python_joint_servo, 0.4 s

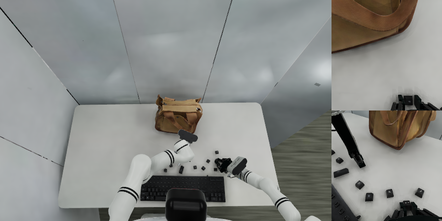R joints 4 86 -126 -74 -74 -25 104, 350 -218 17, 50 50 -71, 71 -71 0, 16. L joints -82 -122 142 34 112 61 145, 369 -25 20, 14 -6 -99, -40 -92 0, 25. Camera 67 53 1246, 43 2 -90, 2 -100 -1
right.servo_j([0.076, 1.506, -2.201, -1.295, -1.289, -0.433, 1.819])
right.gripper.move(0.016)
left.servo_j([-1.439, -2.126, 2.475, 0.597, 1.948, 1.060, 2.534])
left.gripper.move(0.025)

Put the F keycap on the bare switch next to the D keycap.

right.servo_j([0.085, 1.505, -2.203, -1.294, -1.289, -0.438, 1.825])
right.gripper.move(0.028)
left.servo_j([-1.443, -2.119, 2.512, 0.600, 1.904, 1.037, 2.534])
left.gripper.move(0.001)
